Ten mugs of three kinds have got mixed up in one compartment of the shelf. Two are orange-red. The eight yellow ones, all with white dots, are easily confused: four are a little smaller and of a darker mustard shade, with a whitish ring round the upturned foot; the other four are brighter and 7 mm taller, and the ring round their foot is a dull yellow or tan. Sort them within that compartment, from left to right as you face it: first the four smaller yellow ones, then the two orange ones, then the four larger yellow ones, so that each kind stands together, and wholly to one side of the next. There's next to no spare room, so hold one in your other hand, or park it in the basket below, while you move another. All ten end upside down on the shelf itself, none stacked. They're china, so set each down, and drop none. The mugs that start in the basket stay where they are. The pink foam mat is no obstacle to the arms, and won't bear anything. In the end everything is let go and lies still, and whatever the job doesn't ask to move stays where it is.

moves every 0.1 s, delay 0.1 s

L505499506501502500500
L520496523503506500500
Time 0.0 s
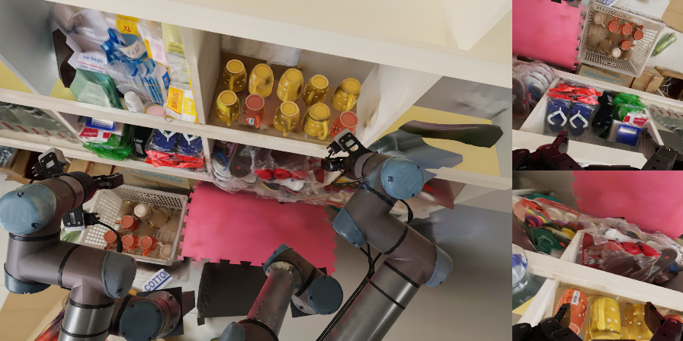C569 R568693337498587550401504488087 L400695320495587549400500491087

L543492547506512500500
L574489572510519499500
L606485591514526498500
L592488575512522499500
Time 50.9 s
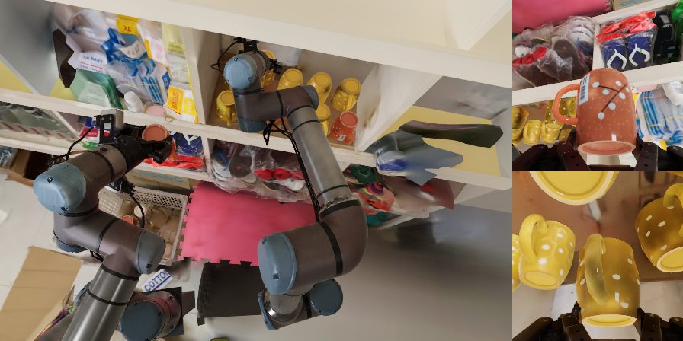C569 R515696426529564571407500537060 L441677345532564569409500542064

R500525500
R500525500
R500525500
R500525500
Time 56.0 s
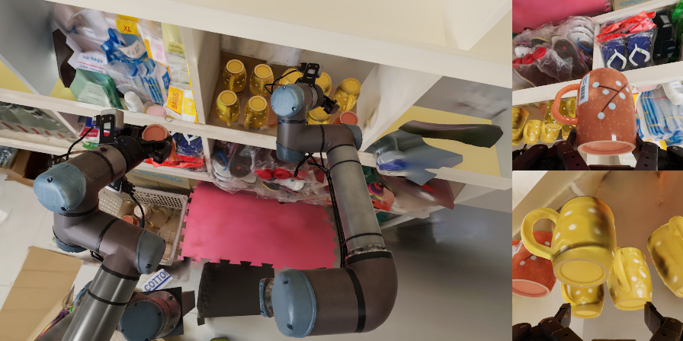C569 R569700393557565551433500575087 L441677345532564569409500542064

R565507442500519499500
R541505461500512500500
R522504478500507500500
R511503489500504500500
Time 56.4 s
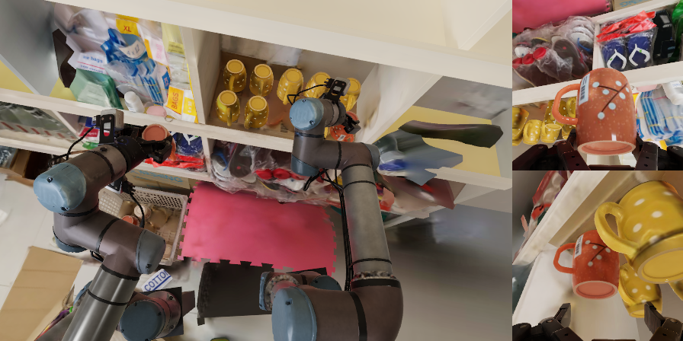C569 R584701380564564542445500584087 L441677345532564569409500542064

R505502494
R503502497
R501502498
hold
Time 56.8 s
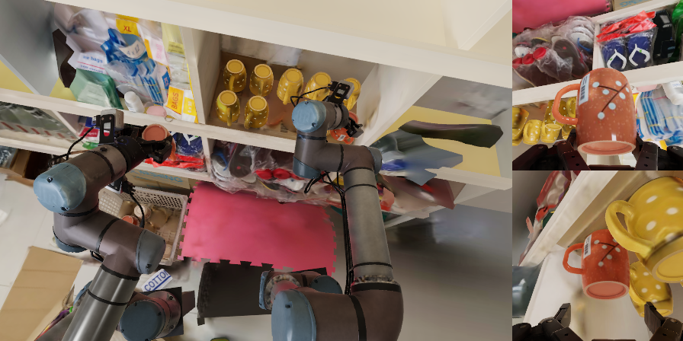C569 R585702378565564541447500585087 L441677345532564569409500542064

hold
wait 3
R501504502
R503509503
R505513504
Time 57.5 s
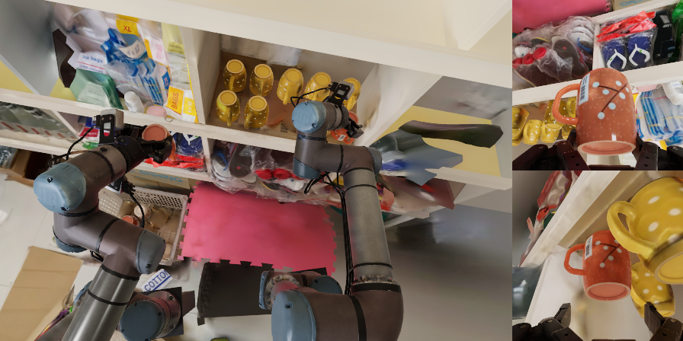C569 R585702378565564541447500585087 L441677345532564569409500542064

R507515505
R507516505
R508516505
R508517506
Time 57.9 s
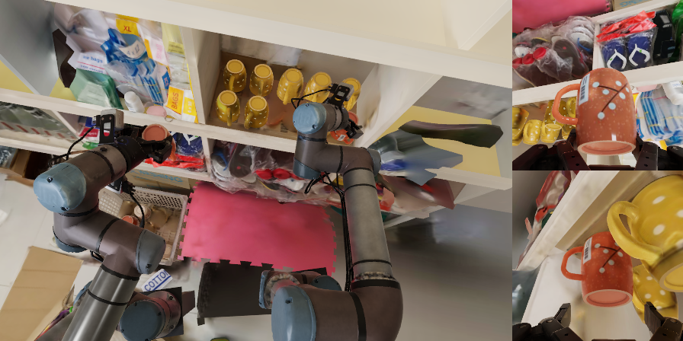C569 R586705379565564541447500585087 L441677345532564569409500542064

R508517506
R506516505
R505515503
R503512502
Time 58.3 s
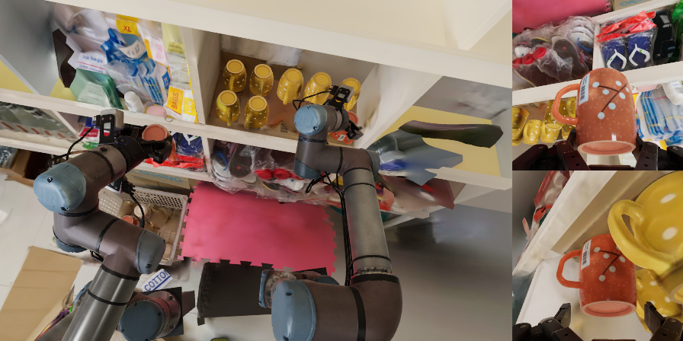C569 R588709380565564541447500585087 L441677345532564569409500542064

R502509501
R501506501500500500460
R501504501500500500460
R501502501500500500460
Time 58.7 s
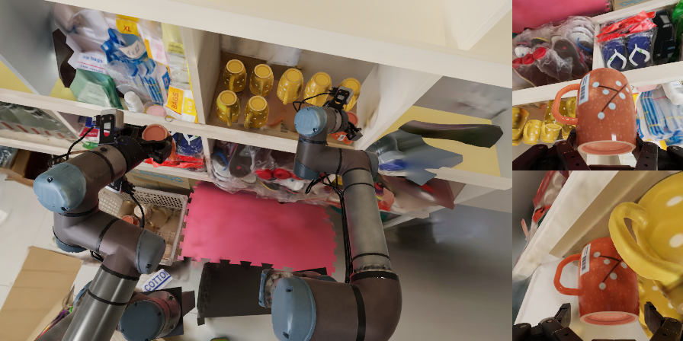C569 R589711380565564541447500585087 L441677345532564569409500542064

hold
R501501500500500500460
R500501500500500500460
R500500500500500500460
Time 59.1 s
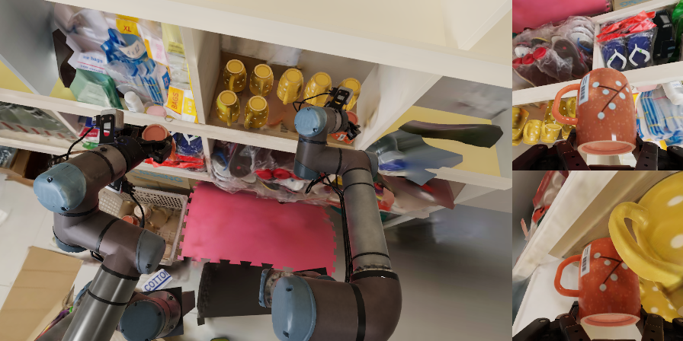C569 R589712380565564541447500585064 L441677345532564569409500542064

R500500500500500500460
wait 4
R500492500
R500484500
R500460500
R500436500
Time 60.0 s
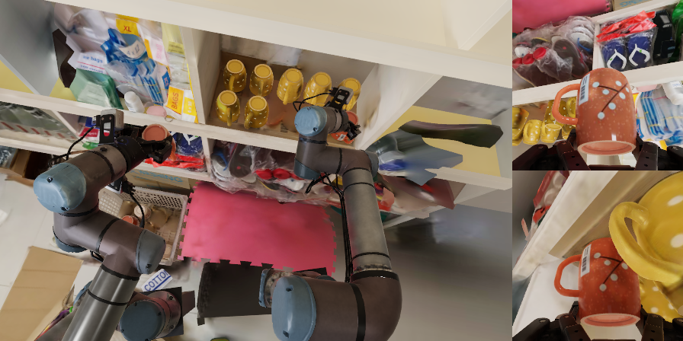C569 R589711380565564541447500585064 L441677345532564569409500542064

R500417500
R500406499
R500424499
R500446498
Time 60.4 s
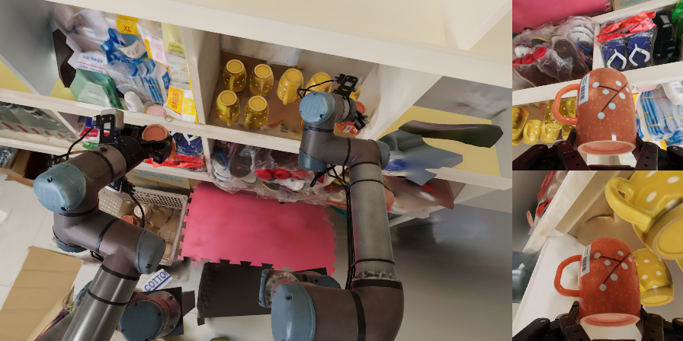C569 R589694381565564541447500585064 L441677345532564569409500542064

R500468498
R500482498
R500490499
R500494499
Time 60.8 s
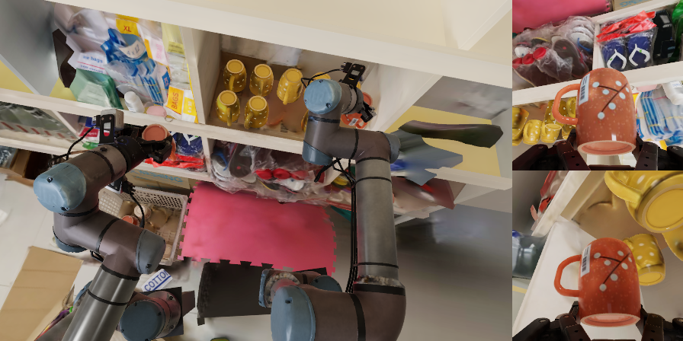C569 R589684381565564541447500585064 L441677345532564569409500542064

R500496499
R500498500
hold
hold
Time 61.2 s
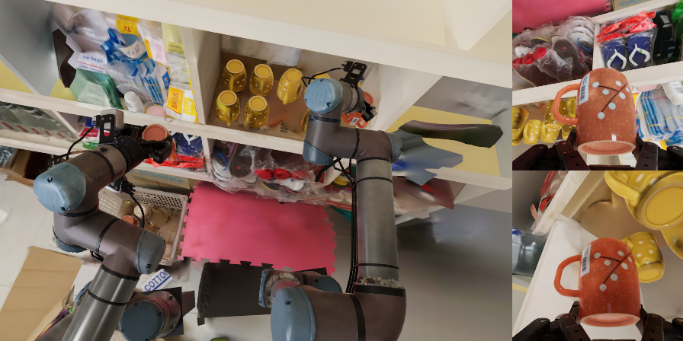C569 R589683380565564541447500585064 L441677345532564569409500542064

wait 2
R490501504499499501490
R462502512
R423502522499498502490
R384502527499497501490
R398501522499497501490
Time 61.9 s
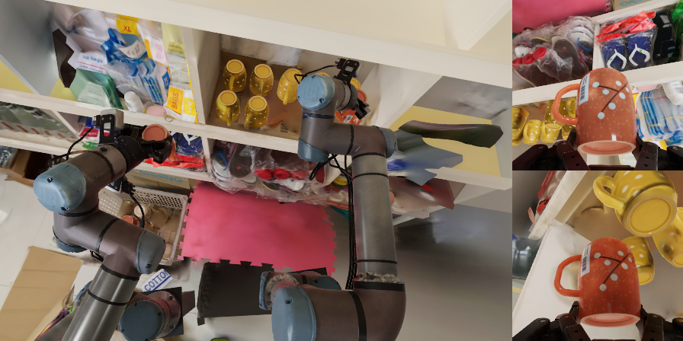C569 R578683384564565541446500584064 L441677345532564569409500542064

R382501518499496500490
R381501511500496499490
R394500507501496498490
R421500503501497498490
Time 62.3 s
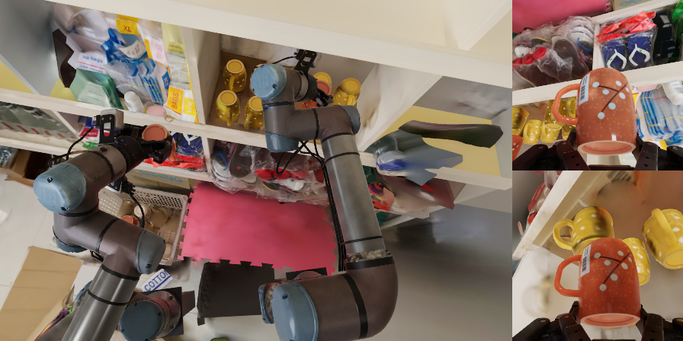C569 R553683389563565543444500583064 L441677345532564569409500542064

R450500501
R473501500
R487501500
R494501500
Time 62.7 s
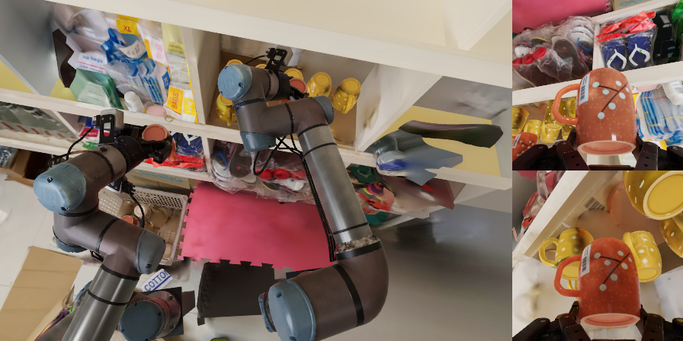C569 R538683390563564545442500582064 L441677345532564569409500542064

R498501500
hold
hold
R502500500
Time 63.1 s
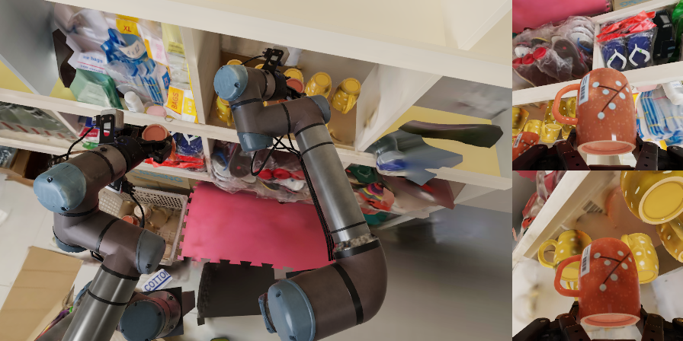C569 R537683390563564545442500581064 L441677345532564569409500542064

R502500500
hold
hold
hold
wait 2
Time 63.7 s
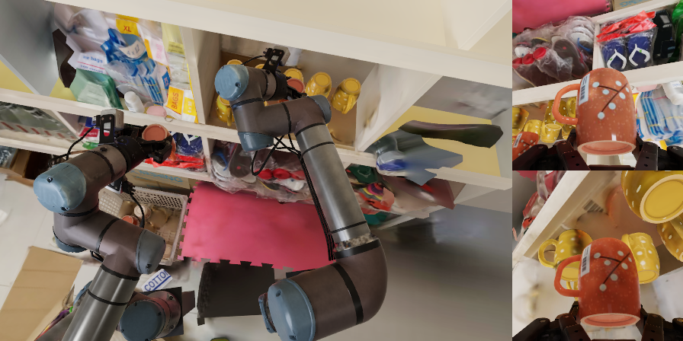C569 R537684390563564545442500581064 L441677345532564569409500542064

hold
R500505500
R500511499
R500517499
R500521499
R500523500
R500524500
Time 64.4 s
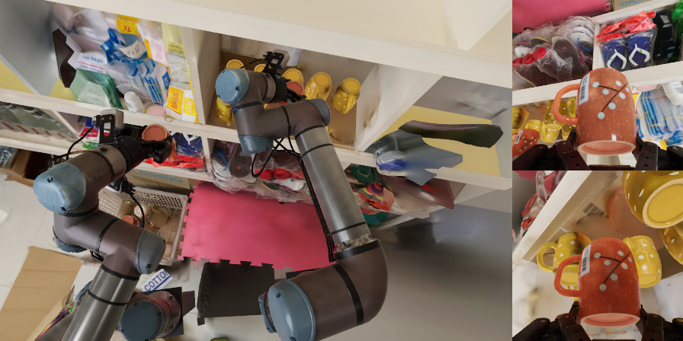C569 R538688390563564545442500581064 L441677345532564569409500542064

R500524500
R500524500
R500525500
R500525500
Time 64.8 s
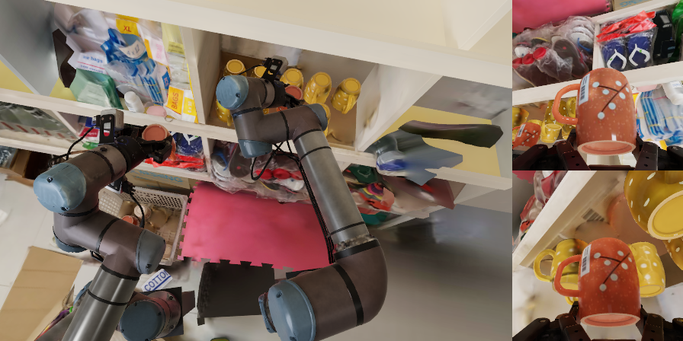C569 R538693389563564545442500581064 L441677345532564569409500542064

R500525501
R499526501
R499526501
R499526501
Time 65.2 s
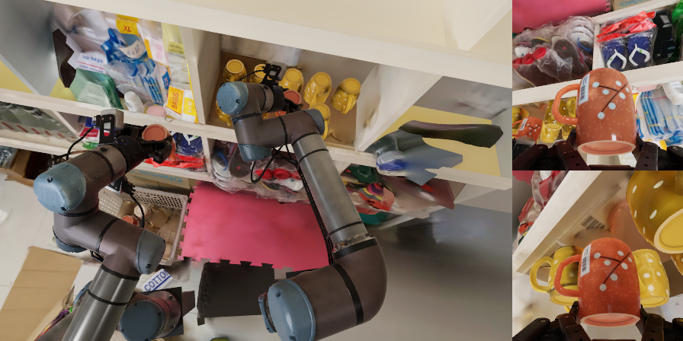C569 R538698389563564545442500581064 L441677345532564569409500542064

R500526501
R500526500
R500526500
R500526500
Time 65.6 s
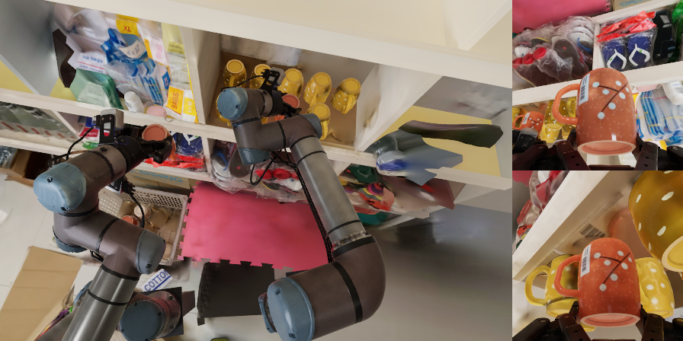C569 R538704390563564545442500581064 L441677345532564569409500542064

R499520500
R499517501
R499515501
R499512501
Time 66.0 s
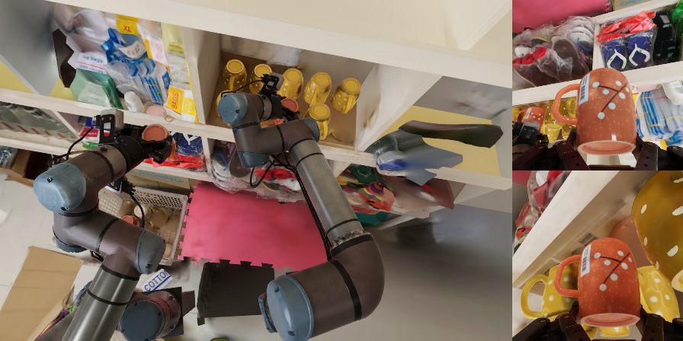C569 R538709389563564545442500581064 L441677345532564569409500542064

R500510501
R500507500499500500524
R500505500499500500524
R500503500499500500524
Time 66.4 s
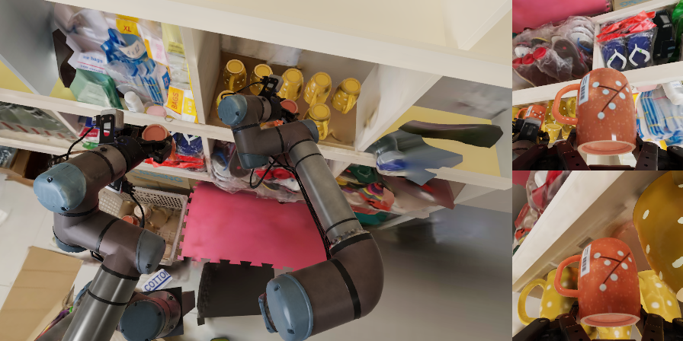C569 R538711389562564545442500581064 L441677345532564569409500542064

R500502500500500500524
R500502500500500500524
R500502500500500500509
hold
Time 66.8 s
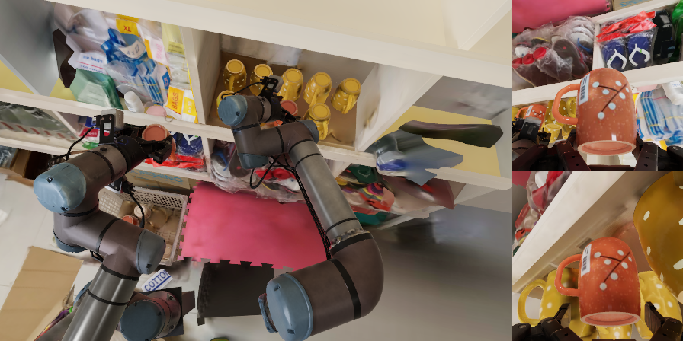C569 R538711389562564545442500581088 L441677345532564569409500542064

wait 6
R497494499
R495488497
R490474493
R486461490
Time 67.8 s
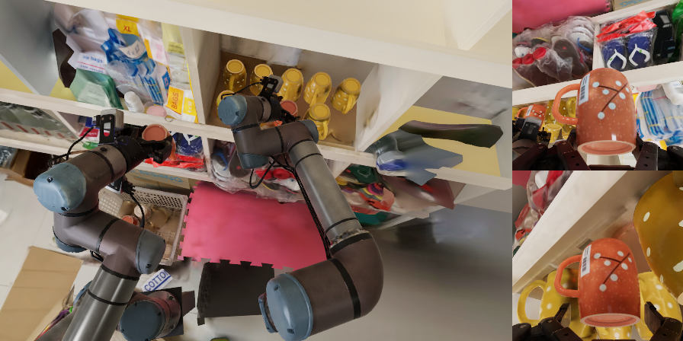C569 R537711389562564544442500581087 L441677345532564569409500542064

R488465491
R491473493
R495483496
R497490497
